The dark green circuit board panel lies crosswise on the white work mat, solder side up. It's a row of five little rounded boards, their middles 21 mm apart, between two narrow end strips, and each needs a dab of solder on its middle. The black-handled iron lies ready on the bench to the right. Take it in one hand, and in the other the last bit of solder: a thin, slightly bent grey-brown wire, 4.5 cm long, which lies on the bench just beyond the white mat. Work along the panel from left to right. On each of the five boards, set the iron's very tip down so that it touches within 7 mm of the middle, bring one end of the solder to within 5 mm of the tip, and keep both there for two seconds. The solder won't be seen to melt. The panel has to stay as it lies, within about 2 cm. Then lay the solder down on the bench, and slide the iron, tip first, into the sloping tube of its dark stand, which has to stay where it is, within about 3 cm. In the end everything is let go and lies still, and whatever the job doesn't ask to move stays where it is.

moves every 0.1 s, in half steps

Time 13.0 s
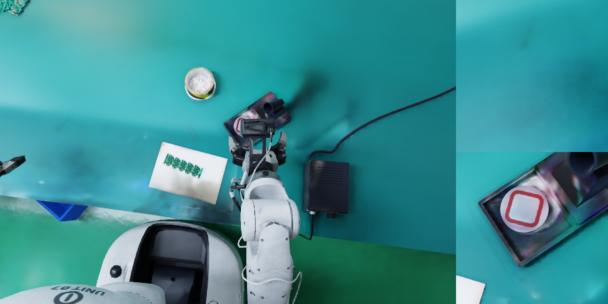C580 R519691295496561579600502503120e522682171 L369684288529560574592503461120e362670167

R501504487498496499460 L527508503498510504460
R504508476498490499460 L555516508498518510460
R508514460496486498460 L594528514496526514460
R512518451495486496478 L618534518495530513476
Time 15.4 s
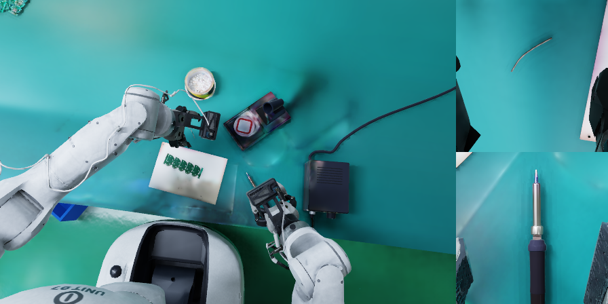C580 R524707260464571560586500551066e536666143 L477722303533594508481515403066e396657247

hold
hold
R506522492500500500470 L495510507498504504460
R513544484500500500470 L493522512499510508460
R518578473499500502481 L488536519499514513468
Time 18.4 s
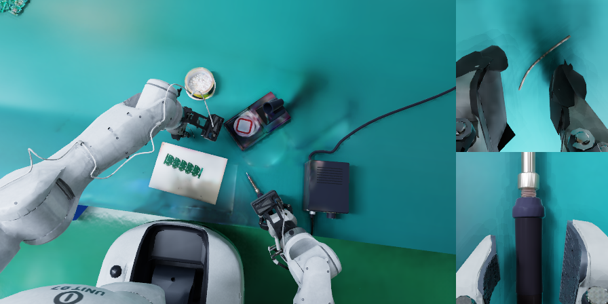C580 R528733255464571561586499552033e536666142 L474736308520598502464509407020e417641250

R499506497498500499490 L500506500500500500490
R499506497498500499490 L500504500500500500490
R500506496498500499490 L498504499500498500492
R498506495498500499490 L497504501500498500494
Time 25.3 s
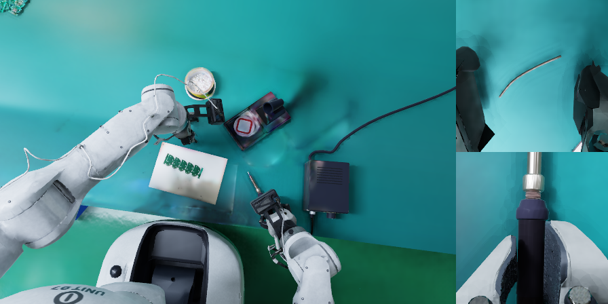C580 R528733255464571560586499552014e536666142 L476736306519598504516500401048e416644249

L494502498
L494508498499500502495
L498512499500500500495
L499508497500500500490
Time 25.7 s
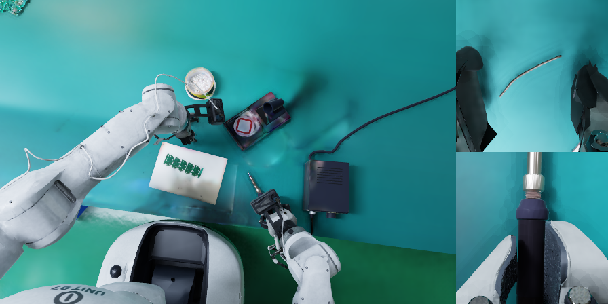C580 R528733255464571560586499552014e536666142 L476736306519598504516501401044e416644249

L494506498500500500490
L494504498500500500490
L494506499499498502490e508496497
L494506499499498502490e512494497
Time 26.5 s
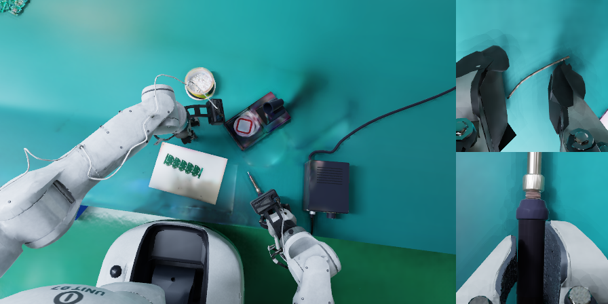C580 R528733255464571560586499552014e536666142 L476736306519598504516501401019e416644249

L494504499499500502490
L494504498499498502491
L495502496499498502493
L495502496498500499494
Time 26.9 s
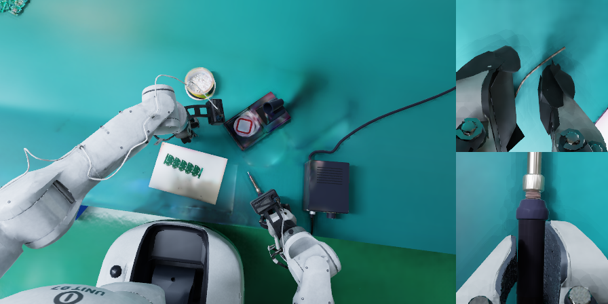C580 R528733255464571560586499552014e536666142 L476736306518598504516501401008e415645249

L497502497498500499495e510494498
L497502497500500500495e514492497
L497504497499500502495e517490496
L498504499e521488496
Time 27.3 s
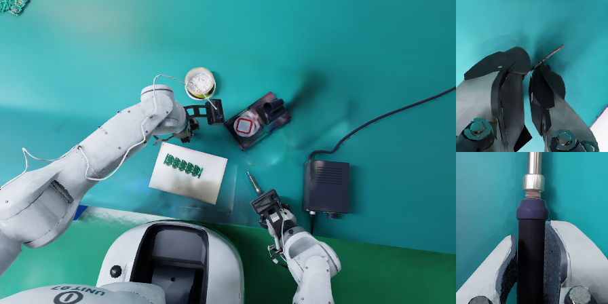C580 R528733255464571560586499552014e536666142 L475736306518598504516501401000e414645249

Le519488497
Le512492498
L498502499500500500505e510492498
Le510494498
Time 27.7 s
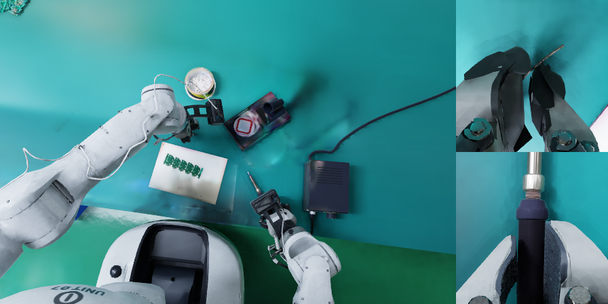C580 R528733255464571560586499552014e536666142 L475736306518598503516501401000e415645249

Le512492498
Le513490499
L500500500
hold
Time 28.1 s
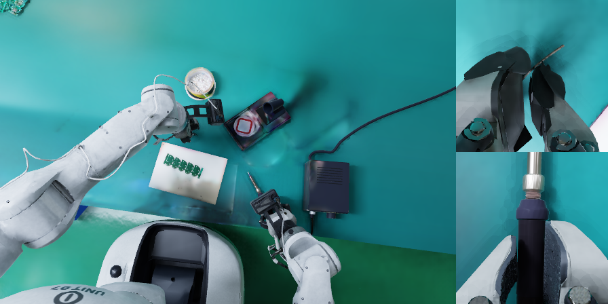C580 R528733255464571560586499552014e536666142 L475736306518598504516501401000e415645249

hold
hold
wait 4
L499500497500488500500
L496500494500476500500
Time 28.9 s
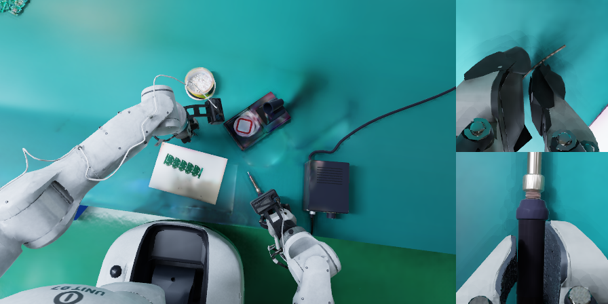C580 R528733255464571560586499552014e536666142 L475736306518598505522501402000e414646248

L496502490498470499500
L497504488499466497500
L499504491499480497500
L500504489498480499500
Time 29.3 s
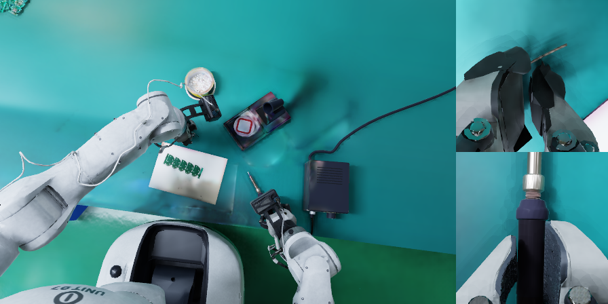C580 R528733255464571560586499552014e536666142 L474736305517598508541501409000e409652247

L498502490500468500500
L499504491500478500500
L499504491498480499500
L497504488498470499500
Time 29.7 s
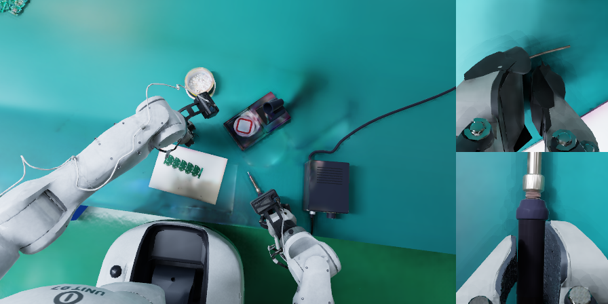C580 R528733255464571560586499552014e536666142 L474736304515598512558501418000e408654245

L497504488498480499500
L499504493
L500504496
L499506497
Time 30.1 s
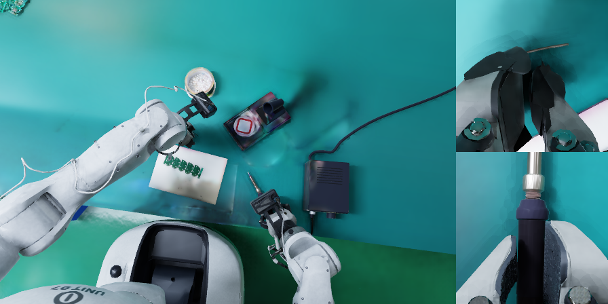C580 R528733255464571560586499552014e536666142 L473736303515598513562501422000e407655244

L500500500
hold
L500498500
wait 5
L500496500503502499500
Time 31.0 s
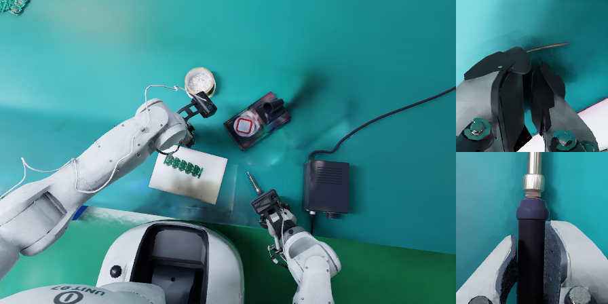C580 R528733255464571560586499552014e536666142 L473736303515598512562500422000e407655244

L500494500503504499500
L500492500502518501514
L501490503502530501513
L501486509503540499510
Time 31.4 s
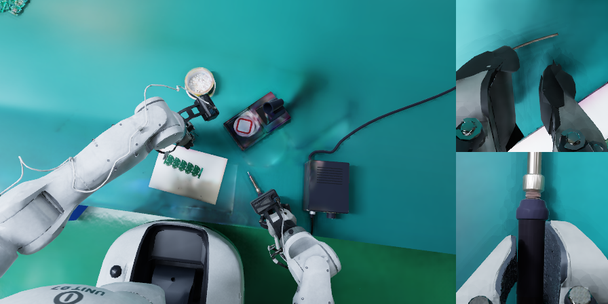C580 R528733255464571560586499552014e536666142 L474735303517598510548501412011e406655245

L499488513505546498500
L497492516504548500500
L497494516504550500500
L499496517506550501500
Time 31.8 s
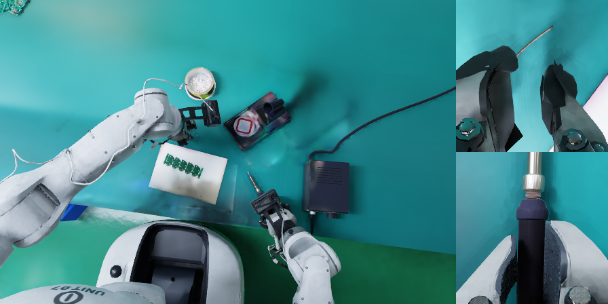C580 R528733255464571560586499552014e536666142 L474733305521598505514502401012e406651249

L498498514506550501500
L498502514504548500500
L498504514504544500500
L495506511504534502500
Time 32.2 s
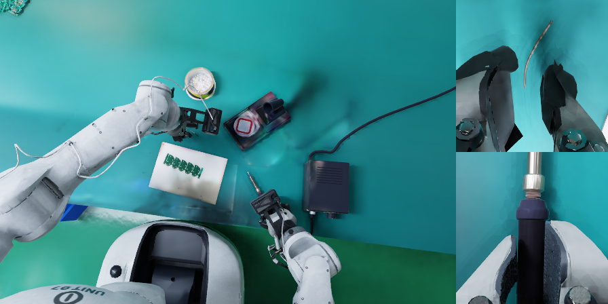C580 R528733255464571560586499552014e536666142 L474734307523597501481505402012e410645251

L497506507504526502500
L498504504502514501500
hold
hold
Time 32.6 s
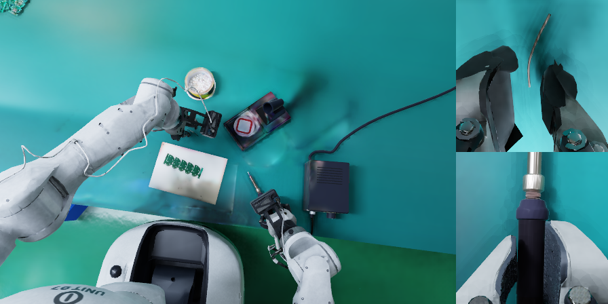C580 R528733255464571560586499552014e536666142 L473735307522598499473506404012e413643251

hold
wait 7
L502504501
L502508501
L500508500
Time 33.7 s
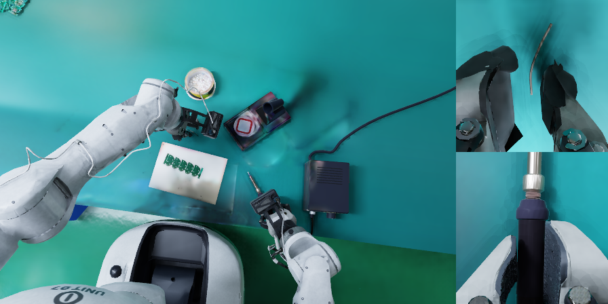C580 R528733255464571560586499552014e536666142 L475736307523597500472506404012e416642251

L497508501
L497508501
L494508499
L494506499
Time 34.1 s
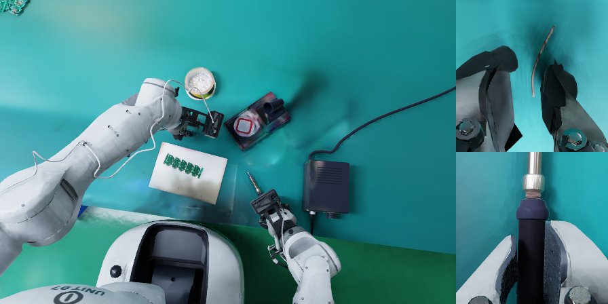C580 R528733255464571560586499552014e536666142 L475736308523597500472506404012e419640250

L494506499
L492506499
L492506499
L494506498
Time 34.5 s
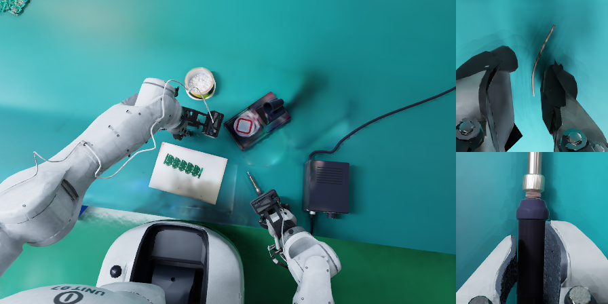C580 R528733255464571560586499552014e536666142 L475736308523597500472506404012e420640249

L500500500
hold
hold
hold
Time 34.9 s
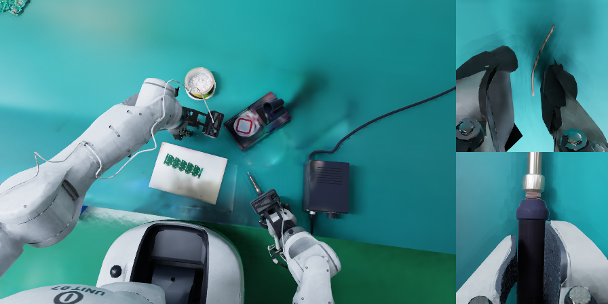C580 R528733255464571560586499552014e536666142 L475736308522597500472506404012e420640249

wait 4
L496502498
L494504498
L496504498
L498506499e481510505
L498506499e488508503
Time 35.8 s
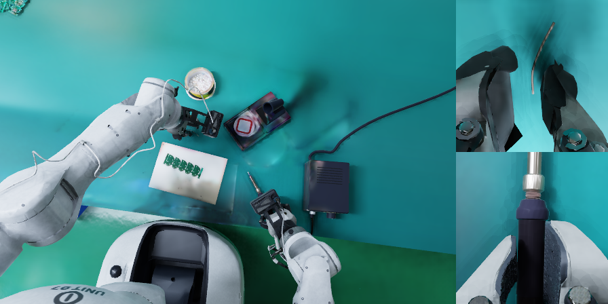C580 R528733255464571560586499552014e536666142 L475736308523597500472506404012e419640250

L496506498e485508504
L496502498e470514509
L496500498e462518512
L497500497500500500495e462518512
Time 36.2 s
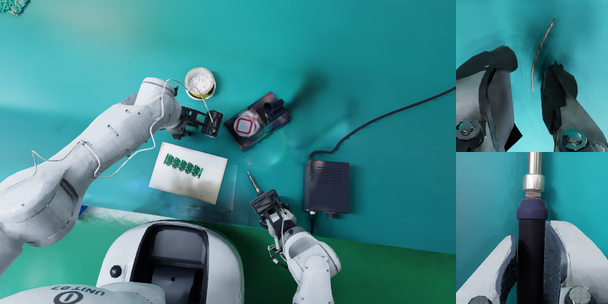C580 R528733255464571560586499552014e536666142 L474736308522598500472506404011e419640250

L502502496501500498495e470514509
L503502497501502498494e483508504
L501502498502502501495
L500500500500500500495
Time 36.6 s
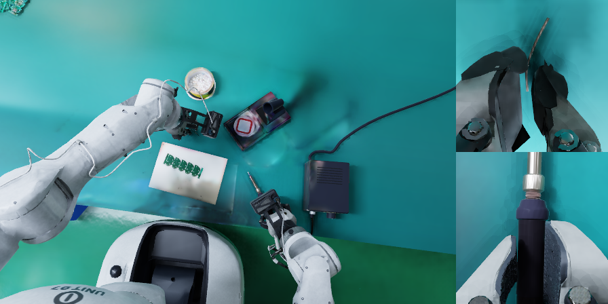C580 R528733255464571560586499552014e536666142 L474736308522597500472506404002e416642251

hold
hold
hold
L500500500500500500505
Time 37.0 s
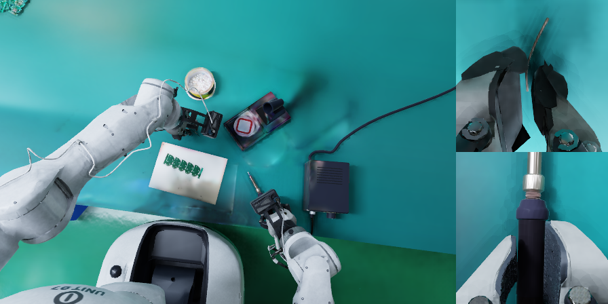C580 R528733255464571560586499552014e536666142 L474736307523597500472506404002e416641250

L500504500
L502506501
L500506500e495502502
L500500500
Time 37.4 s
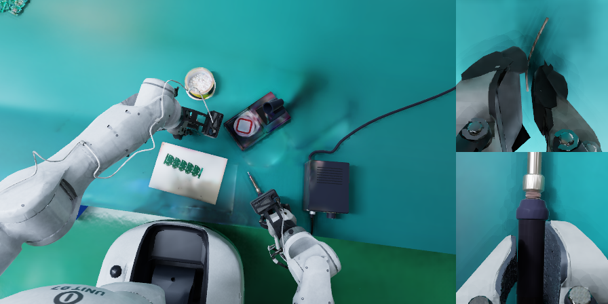C580 R528733255464571560586499552014e536666142 L475736308523597500472507404002e419640250

hold
hold
hold
hold
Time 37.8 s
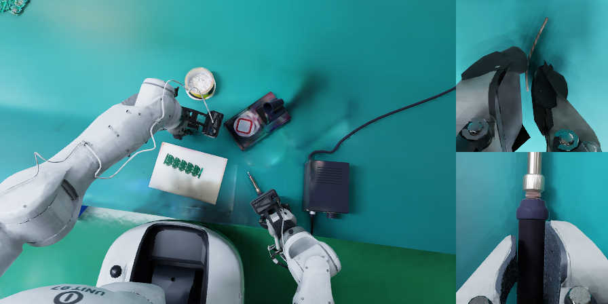C580 R528733255464571560586499552014e536666142 L475736308523597500472506404002e419640249

hold
hold
hold
R496480500502500501490 L498490499497496501490
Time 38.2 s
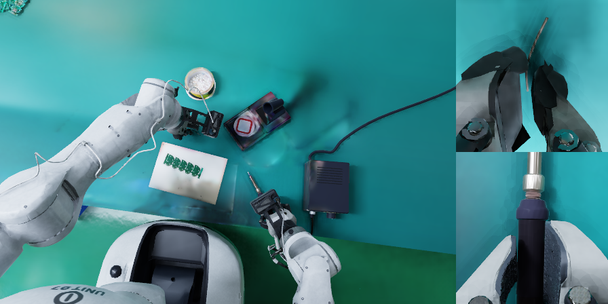C580 R528733255464572560585500552014e536666142 L474736307522597499472506404002e419640250

R491462501 L497480497497492503498
R468440504492502508490 L490468493494482504498e426526525
R446428505483504514490e516498509 L479462487489474506498e403540528
R425432513479504519490e519508528 L466460479484466506498e413536520
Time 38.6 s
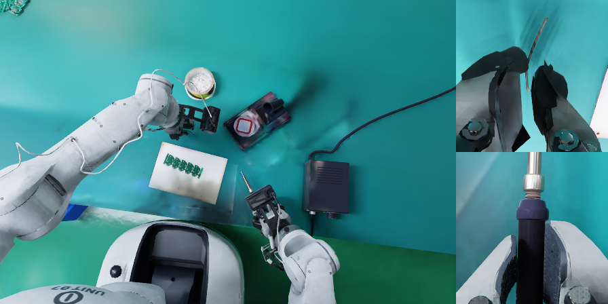C580 R520723254460575553587512548014e537665143 L470731306517599496486498401002e411643252

R414448513474502519490 L466464477482462507498e444522509
R409460515473504523490 L467476475481462509498
R409464520470504524490 L465484476480460511498
R410474522467506527490 L463488474479458513498
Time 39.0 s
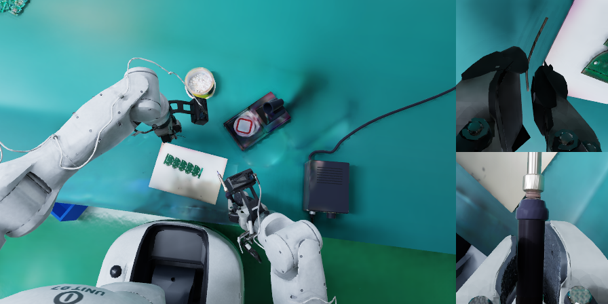C580 R502717256449578536585537538014e539671154 L462727301511598486516484403002e404646253

R410478527466506529490 L462490473479456513498
R412488528466506529490e511518585 L463494474479456513498
R415492531467508527490e515510582 L463498475479458513498e477488514
R425506527468506523490 L465502476479460513498e474480519
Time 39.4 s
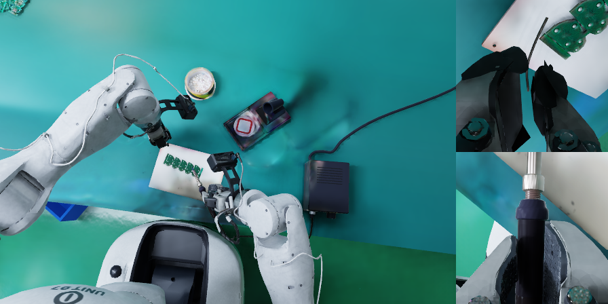C580 R484716259436574519576561520014e539675171 L455726294509596472547471417002e400646254

R422508530470506524490 L452506490484464517498
R435514529471506522490e486510568 L463510491486466513498
R448514530474504521490e501500564 L473512491486470512498
R475520524482504512490 L485510494490478509498
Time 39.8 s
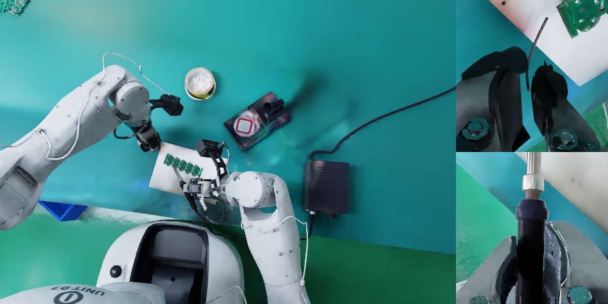C580 R472719264425566506566575503014e536678183 L449728291508593464567468433002e398644256

R484516522490504509490 L492508499494486508498
R492508514495502507490e507494518 L500504500497492503498
R497500507e515492511
R504500506
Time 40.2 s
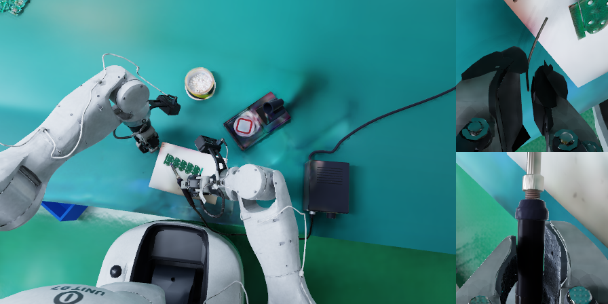C580 R471721265423564504564577500014e537677186 L448729291507592462571468437002e400643256

R500498504 L504496502
R500496504 L504496502
R500496504 L504498502
R500498504
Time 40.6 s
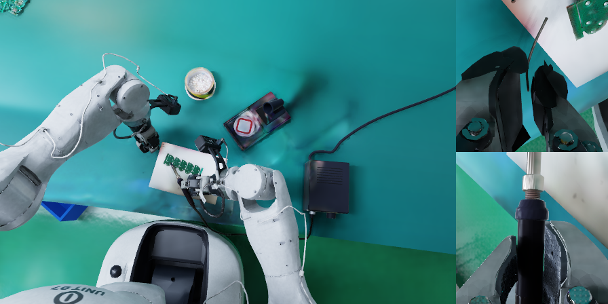C580 R471721265423564504564577500014e537677186 L448729291508592462571468437002e400643256

hold
hold
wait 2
R498502504 L504500486
R496506505 L505502472
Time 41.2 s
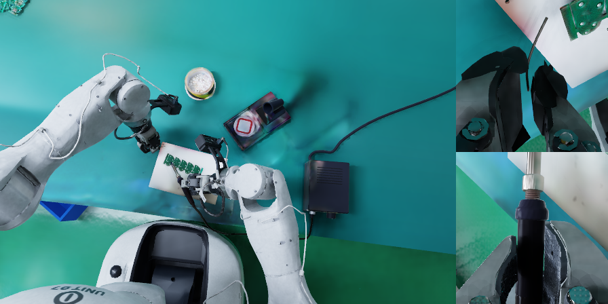C580 R471721266423564505564577500014e537677187 L449728290508592463571468438002e398644256

R496508505e519488510 L505508463
R495508502e526484511 L503510462
R503510499 L503508467e474498504
R501508498 L502506475e481490509
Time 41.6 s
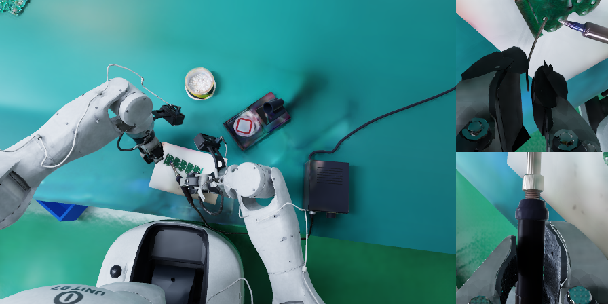C580 R470722267423564505564577500014e540675188 L451730283509592461571467438002e392646256

R500506500 L493506486502504505498
R498506499e519488506 L497506488
R498506499e523486508 L501506487
R503508497 L499508487
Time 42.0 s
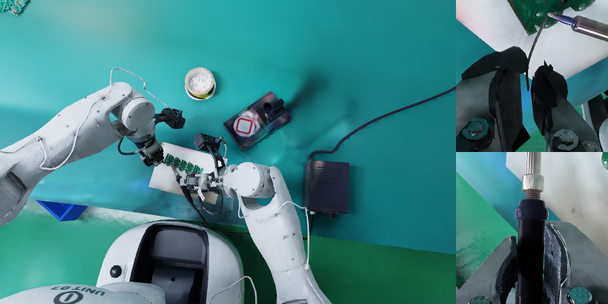C580 R470723267423563505564577500014e542674189 L451730281508592462571468437002e391645256

R501506498 L498508488e492486509
R502508496 L497508492e493480512
R502510496 L490506502
R502508496e513492501 L493506501
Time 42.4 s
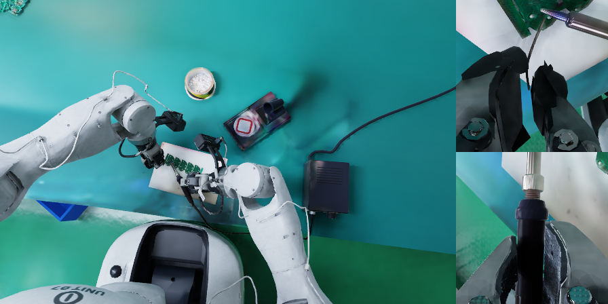C580 R470724267423563505563577500014e542673190 L452731280508592462571468437002e391643257

R502506496e512492503 L496504500
R503504497
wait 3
R501504498
R501506498
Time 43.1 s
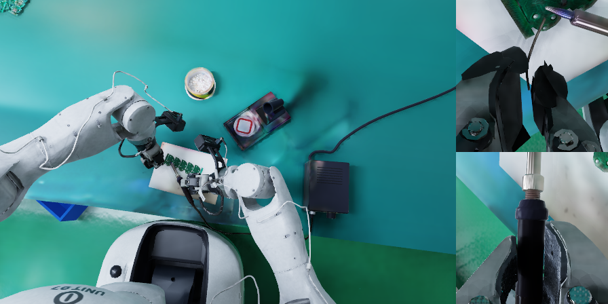C580 R470724267423564505564577500014e544673190 L451731280507592462571468437002e391643257

R501506498
R501504498
R501504498
R501504498
R501504498
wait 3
L502502501
R502504501 L504504500
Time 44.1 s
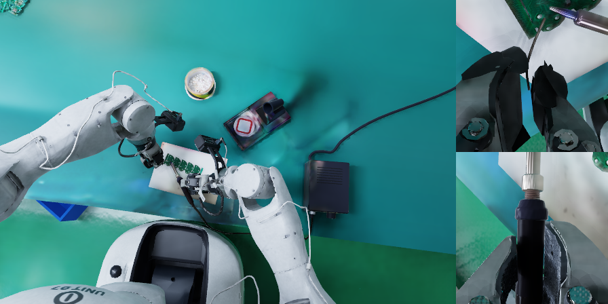C580 R470724267423563505563577500014e544673190 L451732280507592462571469437002e391643257

R502504501 L505504498
L504502500
Le501486507
Re507494503 Le499486508
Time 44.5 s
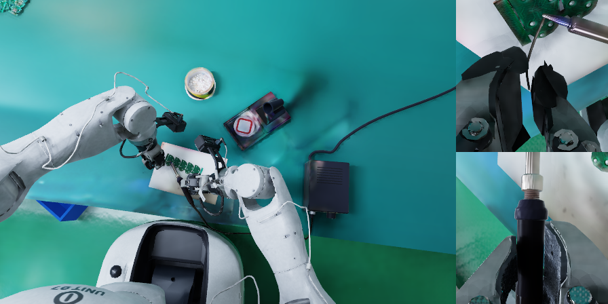C580 R470724267423563505563577500014e544673190 L452732279508592461571468438002e392643258

Re507494503 L498498506
hold
hold
hold
